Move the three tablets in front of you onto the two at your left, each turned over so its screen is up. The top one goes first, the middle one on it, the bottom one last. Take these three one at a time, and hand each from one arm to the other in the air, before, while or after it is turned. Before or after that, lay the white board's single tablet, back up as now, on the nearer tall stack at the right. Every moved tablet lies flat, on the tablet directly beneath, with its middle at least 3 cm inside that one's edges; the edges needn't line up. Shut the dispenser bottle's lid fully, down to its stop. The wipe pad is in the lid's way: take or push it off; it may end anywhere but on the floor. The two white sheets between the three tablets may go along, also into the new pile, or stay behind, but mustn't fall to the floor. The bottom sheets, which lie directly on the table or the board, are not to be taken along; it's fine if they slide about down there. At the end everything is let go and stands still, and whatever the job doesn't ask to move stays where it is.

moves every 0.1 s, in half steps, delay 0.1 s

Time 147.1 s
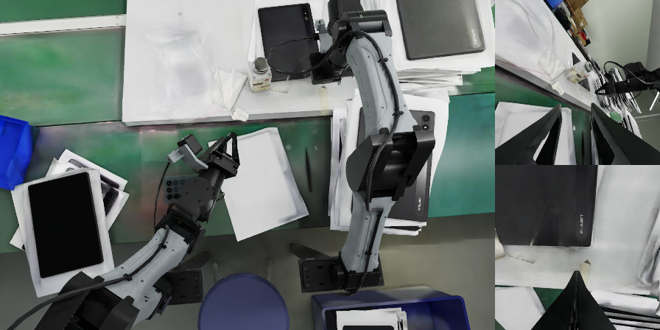C579 R547672342496599515599502514000 L487659300532523592558418500042

R508512506499508497500
R508514508497508497500
R508512508499506497500
R506512507498506499500
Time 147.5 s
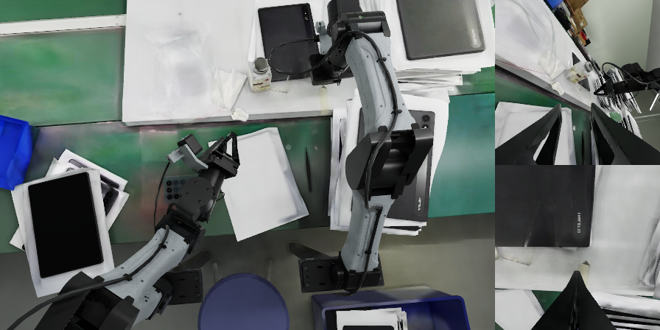C579 R548674342497599513599501513000 L487659300532523592558418500042

R506504507
R504500506
R504500506
R502500505
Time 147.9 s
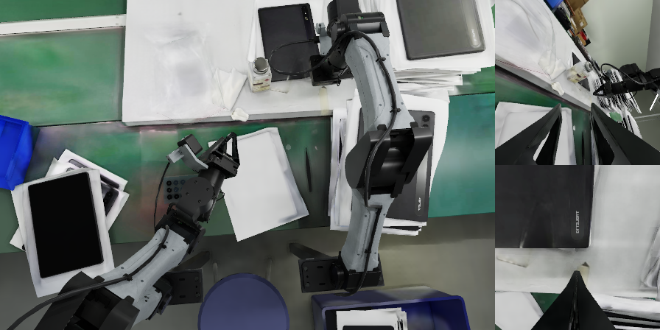C579 R548675342497599512599501512000 L487659300532523592558418500042

R502500505
R502500505
R502500505
R502500505
R502500505
R502500505
R502500505
R502500505
R502500505
R502500505
R502500505
R502500505
R502500505
R502500505
R502500505
R501498507
R501498507
R501500507
R501498507
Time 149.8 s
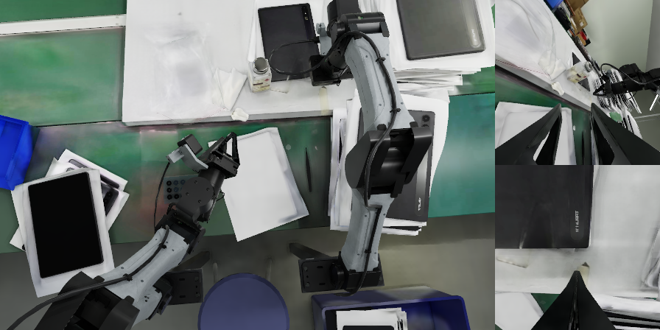C579 R548675342497599512599501512000 L487659300532523592558418500042

R501496507
R501496507
R499512513
R497528518
R496538520
R494542519
R495536515
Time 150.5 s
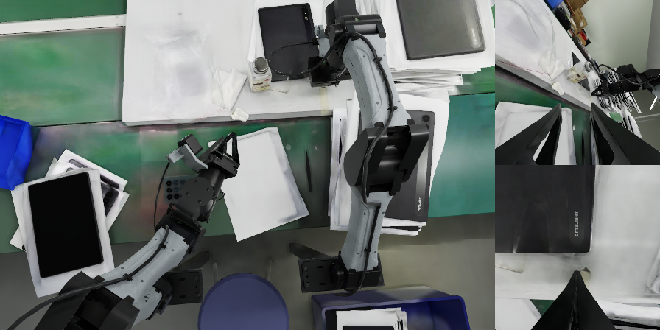C579 R548678343497599511599501511000 L487659300532523592558418500042

R495530511
R496526509
R496528509
R492528518504502500500
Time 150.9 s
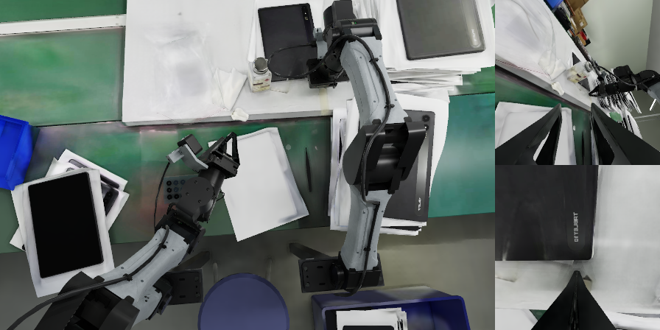C579 R548681343497599511599501511000 L487659300532523592558418500042

R487526525507500499500
R482526536509500500500
R482526542511500500500
R475526552513498501500
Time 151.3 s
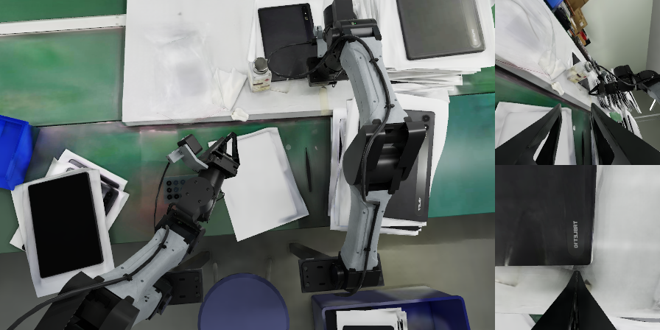C579 R548681346497599515599501511000 L487659300532523592558418500042

R467526556514496502500
R463528560517496501500
R459528565521494502500
R456528570523494503500
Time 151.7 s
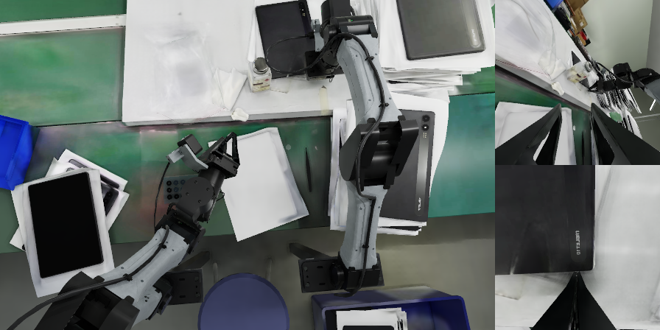C579 R547681351498598520599500512000 L487659300532523592558418500042

R452528575524494506500
R451528577524494506500
R450528574524492506500
R456528555517494505500
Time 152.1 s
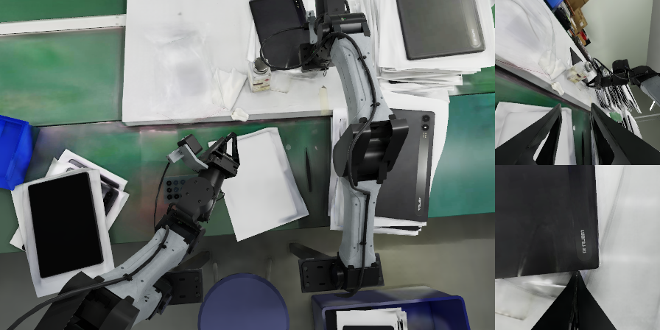C579 R543681361497595531599499513000 L487659300532523592558418500042

R464530537511494505500
R471530522505496504500
R472530519503496503500
R482516512506494502500
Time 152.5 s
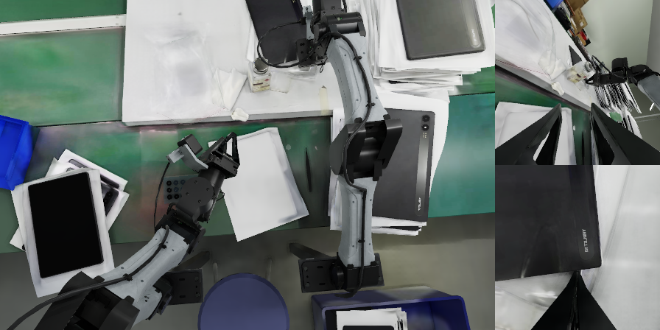C579 R542681364497594534599499514000 L487659300532523592558418500042

R491500500506494502500
R511484505511488496500
R532468512515484491500
R539460517518480488500
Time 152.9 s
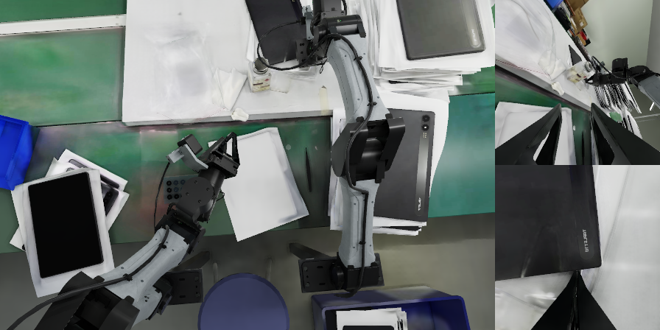C579 R542681364496593537598497518000 L487659300532523592558418500042

R545456522519484486500
R544452524521486487500
R535448526520488489500
R525446524519490491500
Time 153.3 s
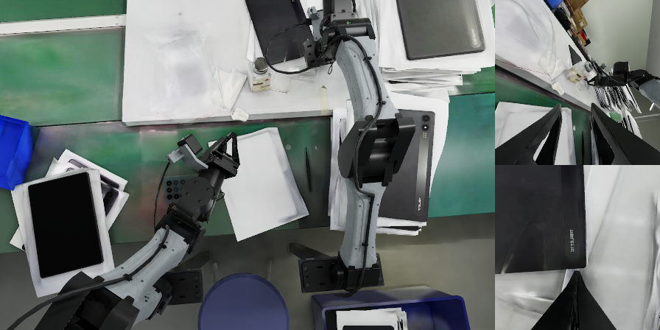C579 R548681365497592540597493524000 L487659300532523592558418500042

R515446522518492493500
R512448523520492494500
R514450523520494494500
R518452525520494494500
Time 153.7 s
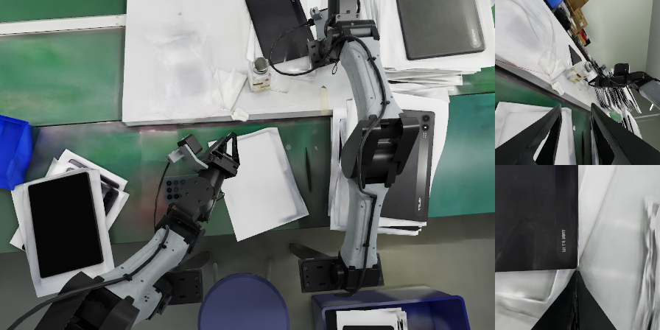C579 R550681366498591541596490527000 L487659300532523592558418500042

R522454525520494494500
R517454521519496495500
R512454518517496496500
R506454516514498497500
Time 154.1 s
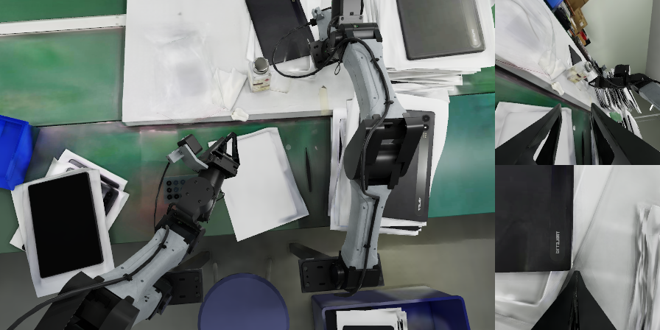C579 R552681367498589545595487529000 L487659300532523592558418500042

R504454515514498497500
R502456516514500497500
R503456514512500498500
R503456514512500498500
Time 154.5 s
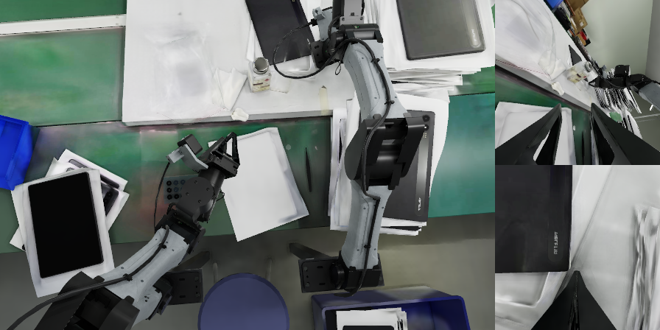C579 R552681368499589545595487529000 L487659300532523592558418500042

R503454514512500498500
R503456514512500498500
R501456513512500498500
R501454513512498498500
R501454513512498498500
R501456513512498498500
R501454513512500498500
R501456513512500498500
R501456513512500498500
R501454513511500500500
R501454513511500500500
R501454513511500500500
R501454513511500500500
R501456513512500498500
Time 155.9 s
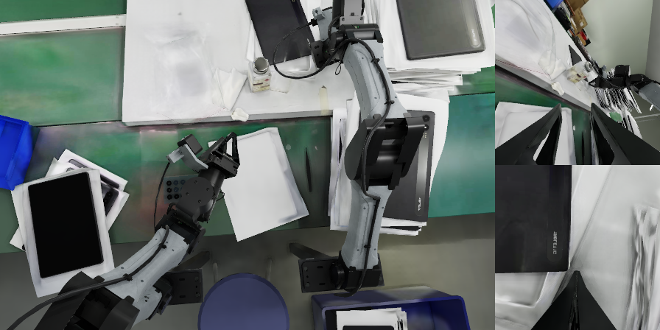C579 R553681368499589545595486529000 L487659300532523592558418500042

R501456513512500498500
R502462512511500500500
R500462511511500500500
R500462511511500500500
R500462511511500500500
R499466517512512507500
R499468522513524514500
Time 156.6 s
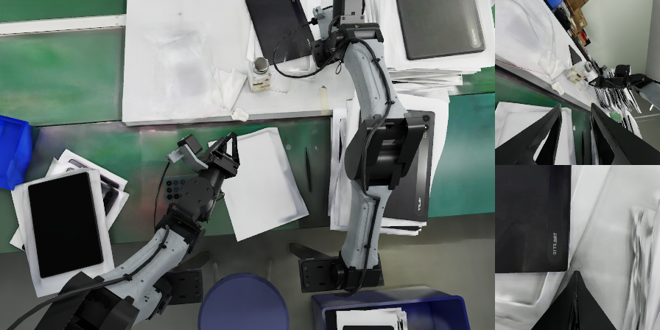C579 R553680368499589546595486529000 L487659300532523592558418500042

R497474527513536521500
R498478530513544525500
R495486531513544525500
R496506524509540524500
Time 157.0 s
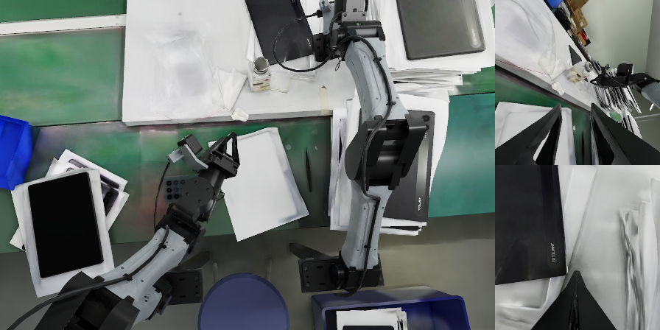C579 R553677370499587550599493514000 L487659300532523592558418500042

R497522518504528515500
R496532514502518510500
R495540511500510504500
R496546509499506502500
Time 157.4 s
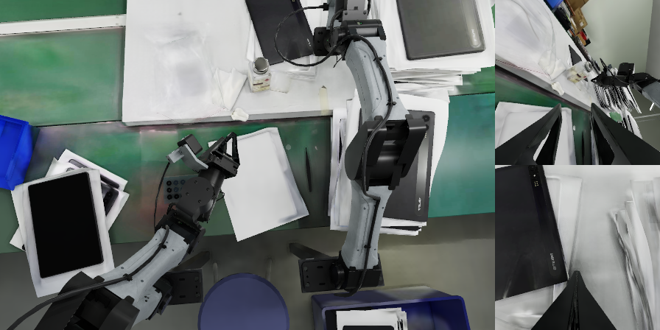C579 R553675372499585553600500502000 L487659300532523592558418500042

R496552505
R497558501
R496562500
R495558502
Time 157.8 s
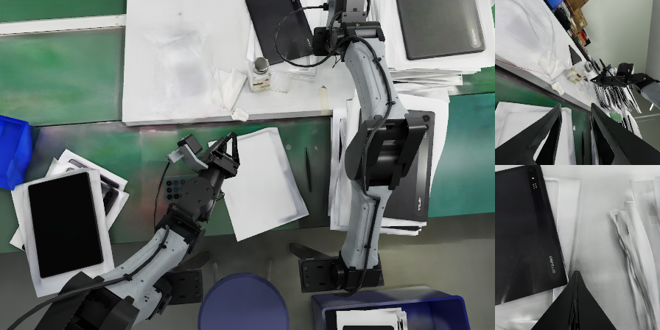C579 R553677373500584554600500501000 L487659300532523592558418500042

R495550502
R497548503
R497548501
R496548500
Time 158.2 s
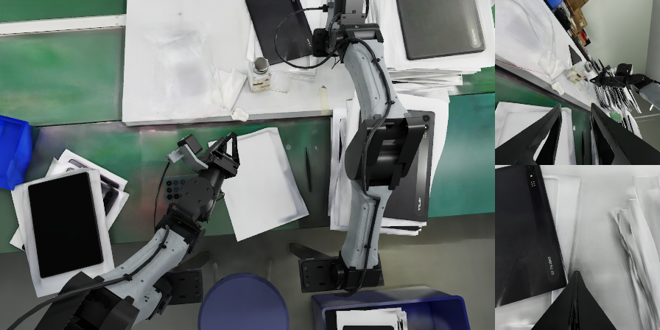C579 R553678373500584554600500500000 L487659300532523592558418500042

R496548498496504500500
R496548498496504500500
R496546498496504500500
R496538500
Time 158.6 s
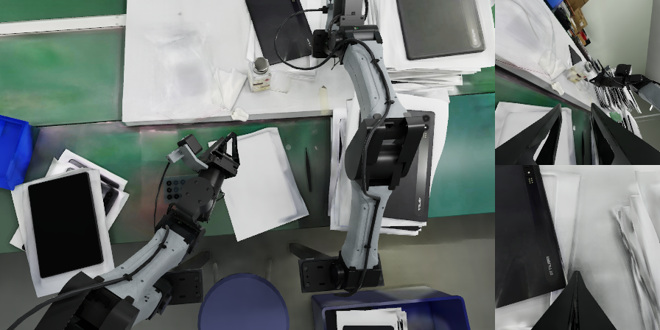C579 R553679373500584554600500500000 L487659300532523592558418500042

R495536502
R498536499
R498532499
R498532499
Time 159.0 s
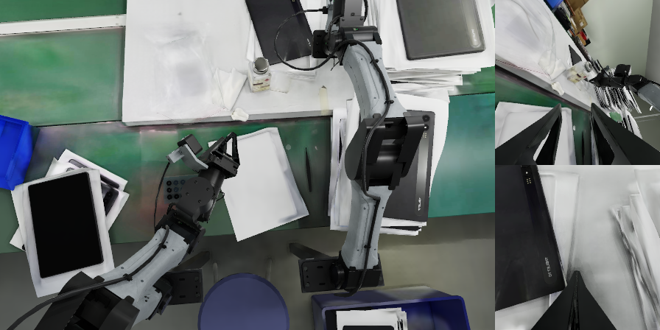C579 R553679373500584555600500499000 L487659300532523592558418500042

R498532499
R498532499
R498532499
R498532499
R496532498
R499530497
R499522497
R499518497
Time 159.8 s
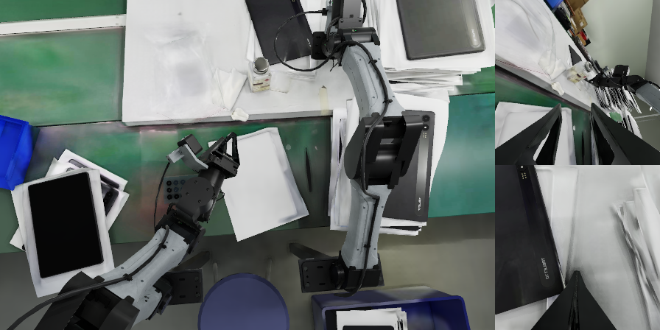C579 R553681373501584554600500498000 L487659300532523592558418500042

R499518497
R499518497
R499518497
R499518497
R499518497
R499520497
R499526497
R498526495
R499524493
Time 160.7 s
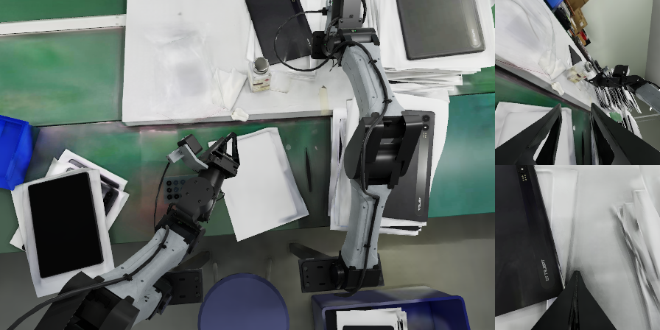C579 R553681374501583555600500498000 L487659300532523592558418500042

R500524491493500501500
R498526488491500500500
R498526488491500500500
R498524488491498500500
R498524488491498500500
R498524488491498500500
R496526489491498500500
R496524489491498500500
R498524490491498500500
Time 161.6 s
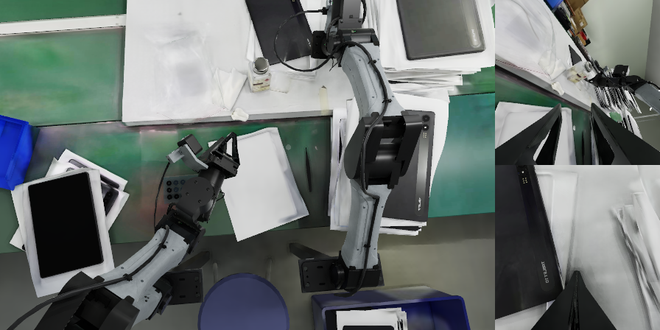C579 R553681374501583556600501498000 L487659300532523592558418500042

R498524488491498500500
R497524488491498500500
R497524486491498500500
R497518486491498500500
R497512486491498500500
R497506486491498500500
R497498486491498500500
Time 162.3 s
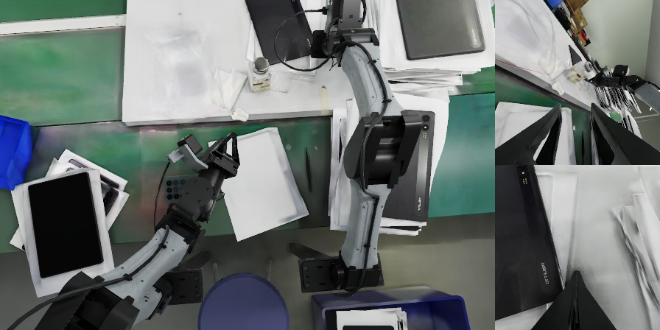C579 R553681374501583556600501498000 L487659300532523592558418500042

R497498488491498500500
R497498492494498499500
R496498494
R498498495
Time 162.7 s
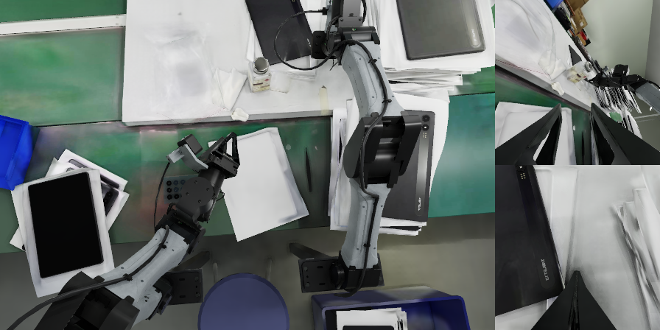C579 R553681374501584554600500498000 L487659300532523592558418500042

R498498495
R498498495
R498498495
R498498495
R498498495
R498498495
R498498495
R497498497
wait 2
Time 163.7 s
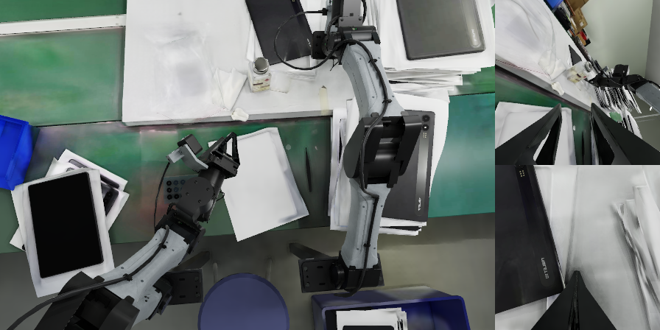C579 R553681373501585552600500498000 L487659300532523592558418500042

hold
hold
hold
hold
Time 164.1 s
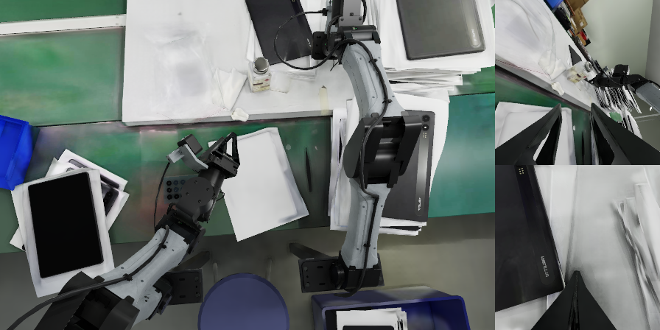C579 R553681373501585552600500498000 L487659300532523592558418500042

R498498504
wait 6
R501498503
R499496502
R499496502
R501496503
R501496503
R499496502
R501496503
R501496503
R501496503
R501496503
R501496503
R501496503
R501496503
R499496502
hold
R495498502 L503494529498502510500
R488498502 L505490559497506518500
R485496500500498500500 L510486583493510527500
R485496500 L506496566493510525500
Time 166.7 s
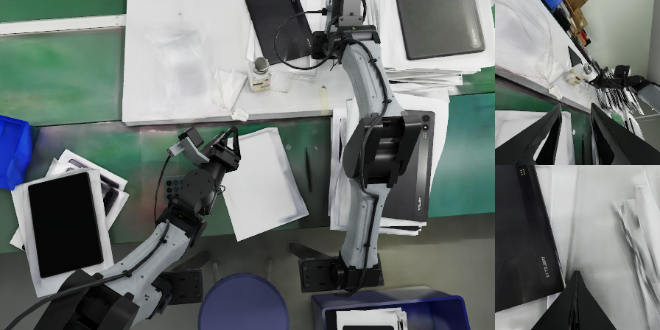C579 R553681373501585552600500499000 L487657305531523592560420500042

R480496500 L503508558487512529500
R480498500500498500500 L498516560484514532500
R477500497499496502500 L494510578485516535500
R480502496 L496506559488514528500
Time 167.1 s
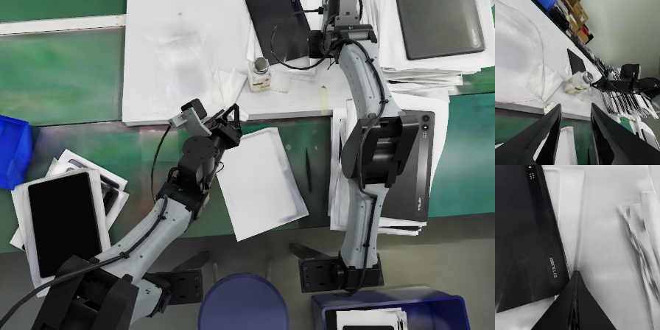C579 R551680373500585553600500500000 L487654317531529590569428500042

R476504496 L492510553485516529500
R467504495499494502500 L488512554483518530500
R459504495499492502500 L480504572484518532500
R457504492499492502500 L481504555487516525500
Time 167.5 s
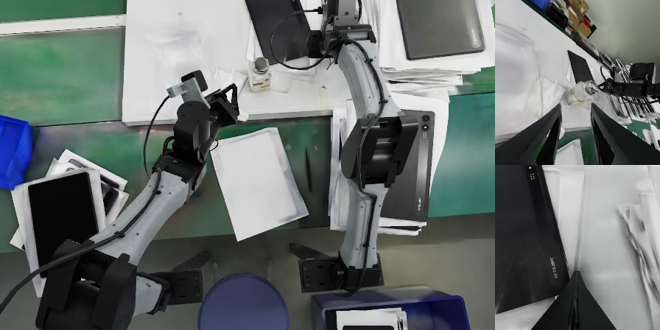C579 R551680373501584554600499500000 L486652329532537587578437498042

R452506490497492503500 L478508547485518524500
R446508488496490505500 L472510545483520525500
R443508486494490504500 L461500559482522527500
R445508485493490506500 L468500543486518522500
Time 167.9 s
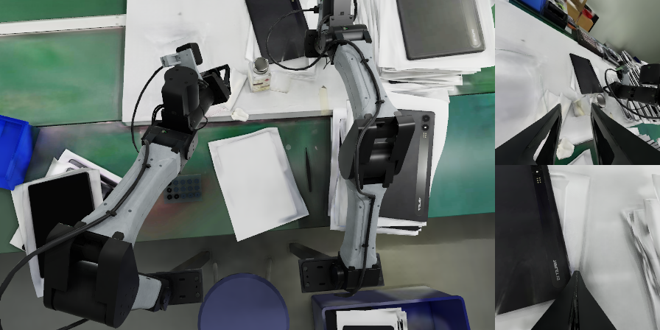C579 R548679374502584555600497501000 L480648341533545583585447495042

R442508484493488506500 L468506538484520521500
R440512483493488506500 L469514541482522523500
R457512484494492504500 L466512548480522520500
R463512484495494502500 L475522557480520520500
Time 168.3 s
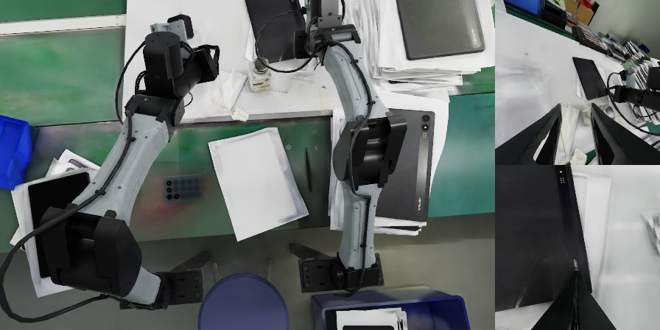C579 R540679373497584555600499507000 L475645349534550579588454491042

R463512484493494501500 L495540557479518517500
R471512485493496501500 L509546539481516514500
R468512484493494501500 L519564532480512511500
R468512484495494502500 L527568533480510511500
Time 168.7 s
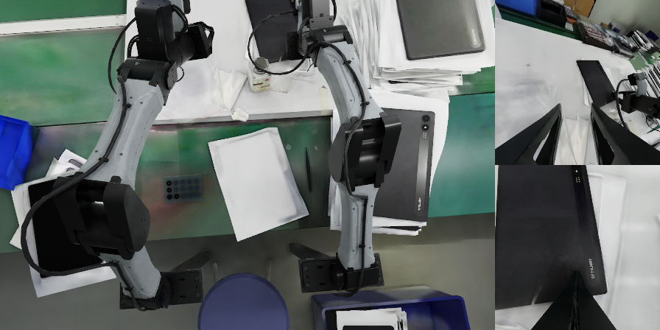C579 R535679373495584555600499510000 L473647360535557575591461488042

R472512484495496502500 L527552538487508510500
R472512484493496501500 L532560538487506510500
R474512484493496501500 L531566529487506510500
R479512484493496501500 L528562532489504510500
